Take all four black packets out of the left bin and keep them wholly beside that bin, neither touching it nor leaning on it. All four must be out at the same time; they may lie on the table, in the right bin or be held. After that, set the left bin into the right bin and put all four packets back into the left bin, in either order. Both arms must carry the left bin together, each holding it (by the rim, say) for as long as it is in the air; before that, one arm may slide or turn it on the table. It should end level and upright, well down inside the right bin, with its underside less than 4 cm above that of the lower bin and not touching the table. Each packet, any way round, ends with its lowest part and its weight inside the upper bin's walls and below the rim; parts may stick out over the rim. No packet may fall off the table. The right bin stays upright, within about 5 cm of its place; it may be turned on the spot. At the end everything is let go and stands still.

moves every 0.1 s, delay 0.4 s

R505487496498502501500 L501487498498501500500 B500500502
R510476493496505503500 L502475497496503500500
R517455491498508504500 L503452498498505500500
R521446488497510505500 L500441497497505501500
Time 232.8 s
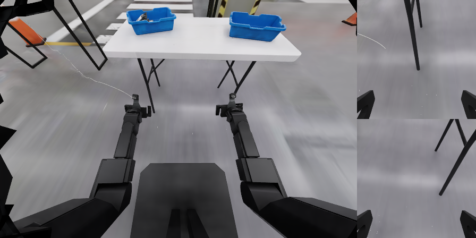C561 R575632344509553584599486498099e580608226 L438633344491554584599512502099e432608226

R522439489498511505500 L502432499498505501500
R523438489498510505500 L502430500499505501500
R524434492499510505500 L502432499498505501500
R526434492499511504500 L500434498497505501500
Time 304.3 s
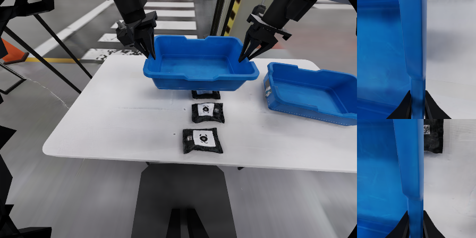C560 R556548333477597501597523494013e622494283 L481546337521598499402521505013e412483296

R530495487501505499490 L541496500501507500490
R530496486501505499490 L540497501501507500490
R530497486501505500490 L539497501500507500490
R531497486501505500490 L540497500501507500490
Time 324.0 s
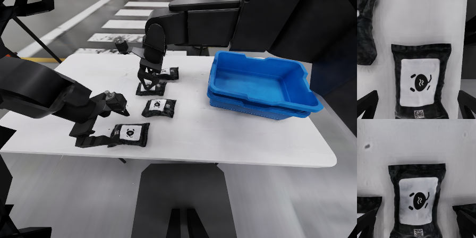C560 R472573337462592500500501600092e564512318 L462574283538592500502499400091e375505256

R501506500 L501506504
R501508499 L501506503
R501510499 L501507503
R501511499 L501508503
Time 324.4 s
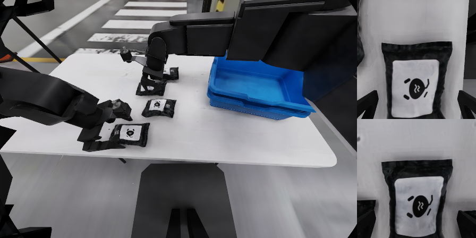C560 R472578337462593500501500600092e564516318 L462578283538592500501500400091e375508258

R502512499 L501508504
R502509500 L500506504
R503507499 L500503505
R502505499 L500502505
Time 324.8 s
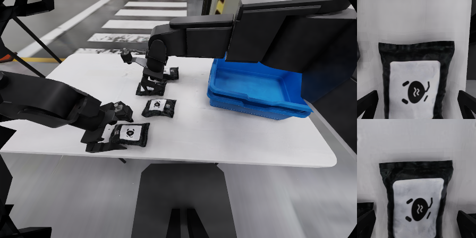C560 R472580337462592500501500600092e564517318 L463580283539592500501500400091e375509258

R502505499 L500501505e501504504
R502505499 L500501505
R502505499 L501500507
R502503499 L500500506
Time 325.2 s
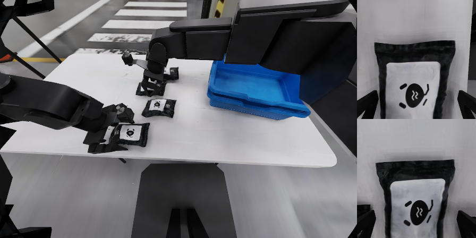C560 R472581337462592500501500600092e563518318 L463581283539592500500500400091e375509259

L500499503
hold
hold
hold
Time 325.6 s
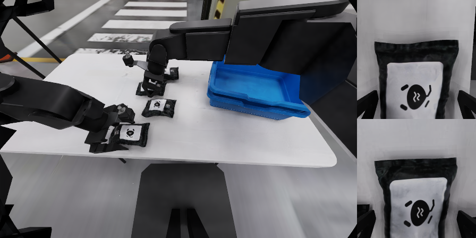C560 R473582337463593500501501600092e563518318 L463582283538592500500500400091e375510259

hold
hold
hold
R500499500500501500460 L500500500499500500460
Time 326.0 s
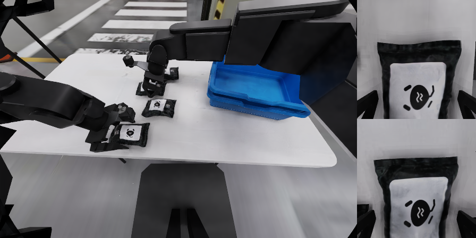C560 R473583337463593500501501600092e563518318 L463582284538592500500500400091e376510260

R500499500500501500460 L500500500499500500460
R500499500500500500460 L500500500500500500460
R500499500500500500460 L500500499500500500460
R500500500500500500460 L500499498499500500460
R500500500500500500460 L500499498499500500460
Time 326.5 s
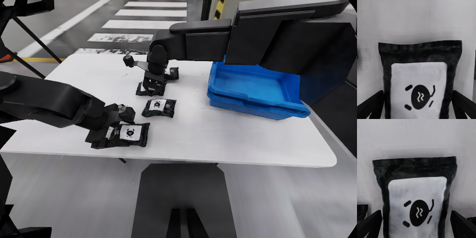C560 R473583337463593500502501600059e563518318 L463582284538592501500500400057e376510260

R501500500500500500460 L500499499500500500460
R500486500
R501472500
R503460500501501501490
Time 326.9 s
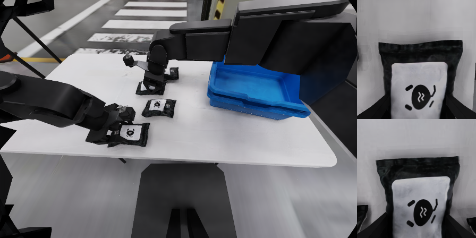C560 R472582337462593500502501600055e563518318 L463582284538592500500500400055e376510260

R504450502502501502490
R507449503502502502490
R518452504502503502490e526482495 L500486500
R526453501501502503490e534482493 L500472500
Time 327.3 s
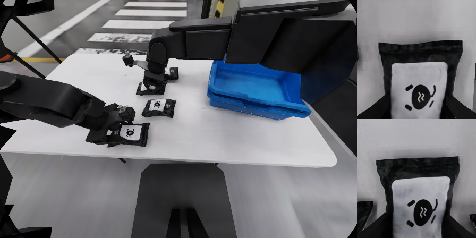C560 R473578336465594499502502600055e565515318 L463582284538592500500500400054e376510260

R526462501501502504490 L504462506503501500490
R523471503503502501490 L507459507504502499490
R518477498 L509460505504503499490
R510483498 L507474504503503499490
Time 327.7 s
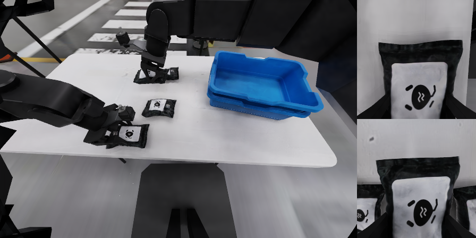C560 R479563336464593499505503600055e571508317 L463578283537593497500497400054e376509259

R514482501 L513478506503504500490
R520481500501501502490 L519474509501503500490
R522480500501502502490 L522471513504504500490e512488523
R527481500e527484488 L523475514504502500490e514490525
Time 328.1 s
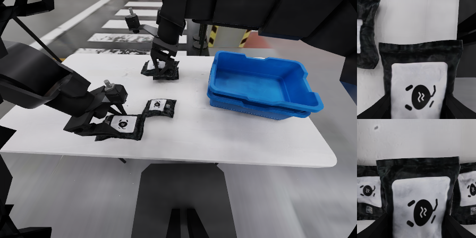C560 R487558337464593502507501600055e580505315 L465565285538593499499499400054e377504259

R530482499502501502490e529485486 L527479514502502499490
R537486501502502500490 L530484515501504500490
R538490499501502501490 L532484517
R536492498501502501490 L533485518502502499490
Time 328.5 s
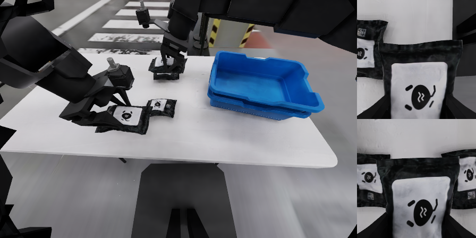C560 R492552333463593501508502600055e584502309 L469554284537593498496499400054e378497264

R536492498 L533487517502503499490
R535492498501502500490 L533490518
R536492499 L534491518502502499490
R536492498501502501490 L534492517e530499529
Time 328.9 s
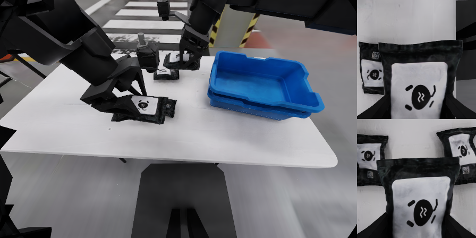C560 R506550334463593503511501599055e596500304 L480550289536593495491499400054e387493276

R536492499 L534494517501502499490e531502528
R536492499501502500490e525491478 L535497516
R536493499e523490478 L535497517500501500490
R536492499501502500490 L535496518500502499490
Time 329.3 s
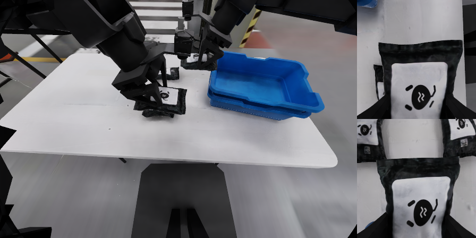C560 R520550333463593504513501599055e607500297 L493548295536593496488501401054e399490288

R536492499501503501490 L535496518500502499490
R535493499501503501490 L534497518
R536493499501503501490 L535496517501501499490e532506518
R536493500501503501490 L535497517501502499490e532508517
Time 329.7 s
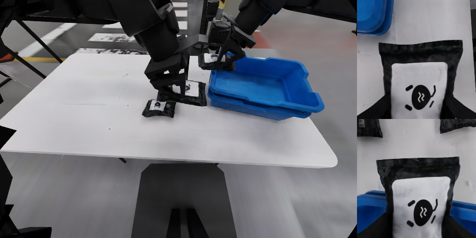C560 R534550333464593505515501599055e617499290 L506548300536593494484500401054e411490297

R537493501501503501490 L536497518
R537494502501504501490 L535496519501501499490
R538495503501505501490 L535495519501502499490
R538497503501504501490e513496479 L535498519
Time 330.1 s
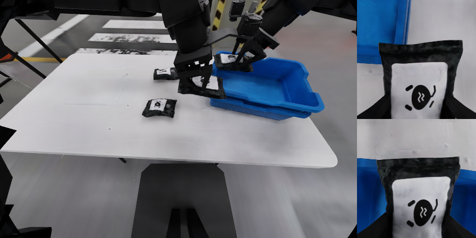C560 R548550331464593505517501599055e625500281 L519548305536593492481499402054e424491304

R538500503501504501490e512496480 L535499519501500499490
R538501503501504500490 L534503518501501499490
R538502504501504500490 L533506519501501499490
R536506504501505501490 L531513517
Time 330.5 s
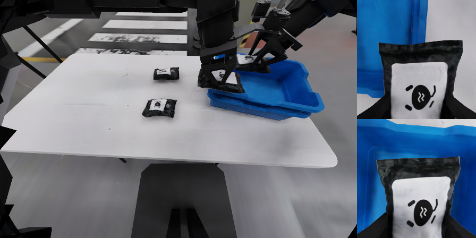C560 R561551331464593506519501598055e631501274 L532548310536593491479499402054e437493309

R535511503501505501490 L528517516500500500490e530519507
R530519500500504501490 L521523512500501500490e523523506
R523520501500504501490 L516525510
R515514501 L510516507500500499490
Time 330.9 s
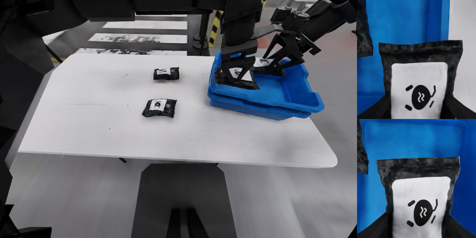C560 R575553332464593508521500598055e635502268 L545551316537593491475500403054e450497312

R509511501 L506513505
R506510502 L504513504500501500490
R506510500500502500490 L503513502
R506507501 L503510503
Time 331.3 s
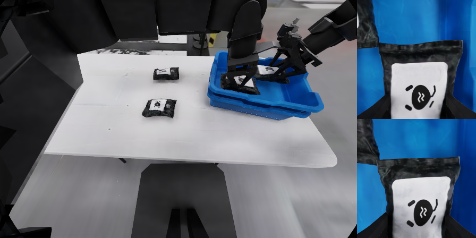C560 R587564334464593508524501597055e641507267 L555562322536593490473500404054e461506317

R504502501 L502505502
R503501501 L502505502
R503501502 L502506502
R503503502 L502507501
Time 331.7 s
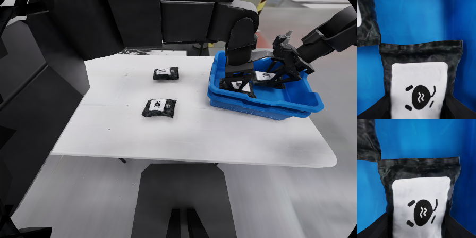C560 R588570334465593508525501597055e641509267 L555567322536593489472499404054e462509317

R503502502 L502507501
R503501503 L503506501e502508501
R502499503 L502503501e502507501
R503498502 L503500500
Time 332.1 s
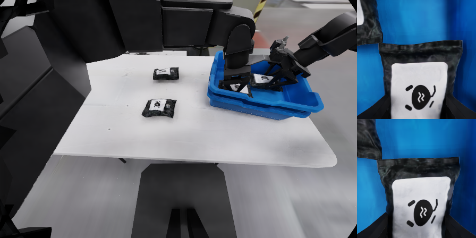C560 R588572334465593508525501597055e641510268 L555570322536593489472499404054e462511318

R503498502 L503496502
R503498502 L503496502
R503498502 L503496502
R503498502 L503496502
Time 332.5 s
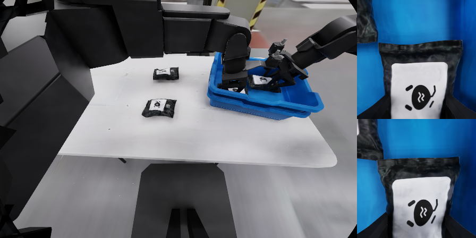C560 R588573334464593508525501597055e641511268 L555573322536593488472499404054e462513318

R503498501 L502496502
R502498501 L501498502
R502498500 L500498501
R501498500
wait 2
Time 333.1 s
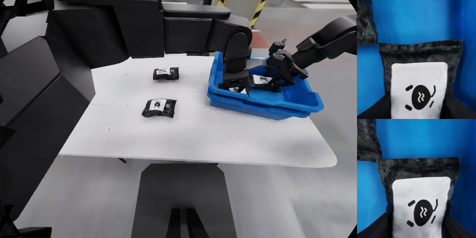C560 R589573334464593509526501597055e641511268 L556572323536593489472499404054e463514318

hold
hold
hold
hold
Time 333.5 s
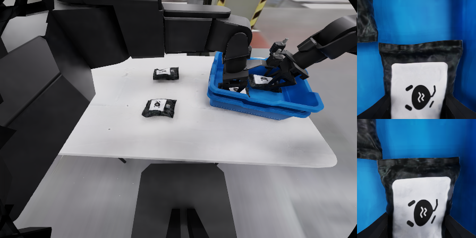C560 R589573334464593509526501597055e641511267 L556572323536593489472499404054e463514318

hold
hold
R499499500500500500521 L500499500501500500521
R499499500500500500521 L500499500501500500521
R499499500500500500519 L500499500500500500518
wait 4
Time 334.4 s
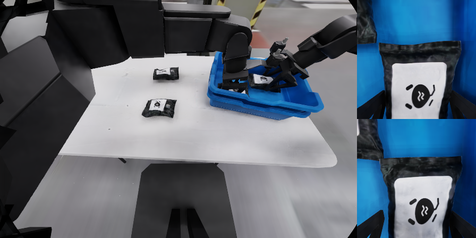C560 R589573335464593509526500596075e641511267 L556572323536593489473500404073e463513318

L500486500
L500473500
L496462504501499499500
L490463506500498498500
L488472506
R500485500 L478480513500497498500
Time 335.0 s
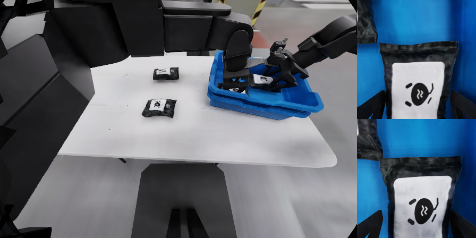C560 R589573335464593509527500596075e641511267 L556568323536593489473499404073e462511317

R500471500 L473484515500496498500
R494462501 L470488516499496498500
R488463499502498500500 L473491514499497498500
R485471495501497500500 L479494510
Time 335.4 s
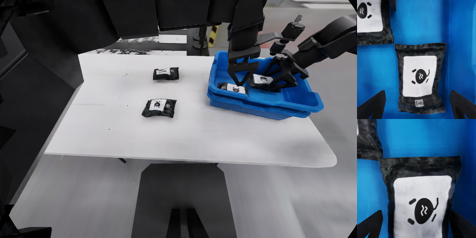C560 R589572334464593508527502596075e641510267 L553556325538592490474501403073e457505316

R478478494501497500500 L476494512499497499500
R470483492500496500500 L471494515500496498500
R462487490500495500500 L465494519500496498500
R460490490500495499500 L465496519499496498500
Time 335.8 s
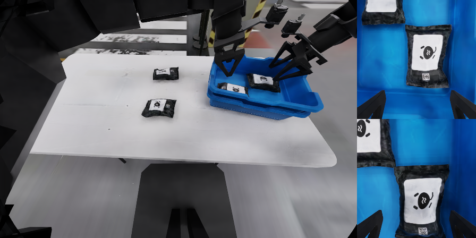C560 R587558334464593510527501596075e641506266 L543552330541591491478501403073e448503315

R459492488500494499500 L467497519499495498500
R460492488501494499500 L467499519499495498500
R459493488500495500500 L466500521499495497500
R460494488500495500500 L466500522499494497500
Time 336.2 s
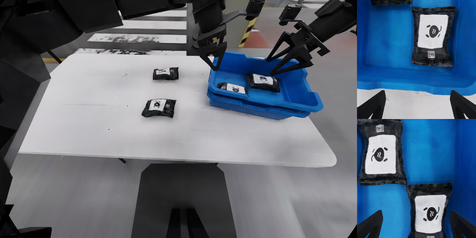C560 R575554332464593509526501596075e639504268 L532550336542590493480501402073e439503314

R460495488501495500500 L465502522498494498500
R460495488501495500500 L465505522498494498500
R460496487501494500500 L465506522498494497500
R459495488501495500500 L464505521498494497500
